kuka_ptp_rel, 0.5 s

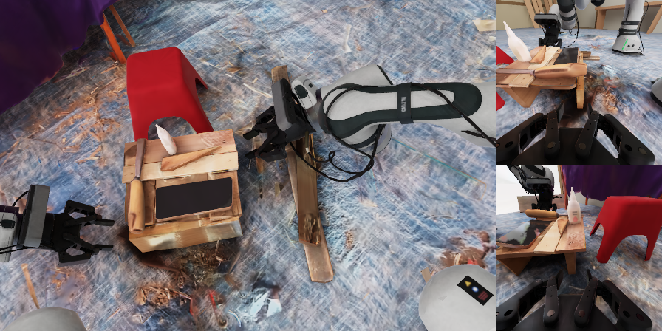R joints 122 -75 -116 -127 -20 160 -86, 526 19 82, 1 84 -54, 100 -1 0, 55. L joints -68 -46 116 -142 1 124 128, 331 350 89, 3 -82 -57, -100 -4 1, 56. Camera 13 9 856, 51 2 -86, -9 -99 -8

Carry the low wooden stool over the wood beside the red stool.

R: PTP_REL {A1 0.04, A2 -0.38, A3 0.03, A4 0.34, A5 0.17, A6 -0.43, A7 -0.23}
R: GRIP(54.6)
L: PTP_REL {A1 0.11, A2 -0.15, A3 -0.04, A4 -0.01, A5 0.19, A6 0.00, A7 -0.14}
L: GRIP(54.8)
